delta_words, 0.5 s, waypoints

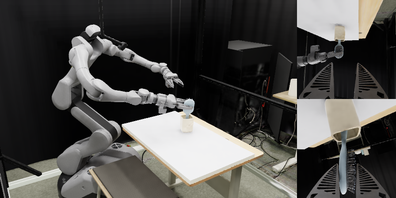R 278 679 1734, 95 25 18, -12 -23 96, 52. L 226 634 2037, 30 17 -94, 95 0 31, 69. Camera 880, 0 34 94, 100 0 0

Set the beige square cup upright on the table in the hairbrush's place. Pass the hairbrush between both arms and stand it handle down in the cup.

R right 1 down 19 near 10 tipaway 4 close 41 L right 0 tipaway 0 open 1
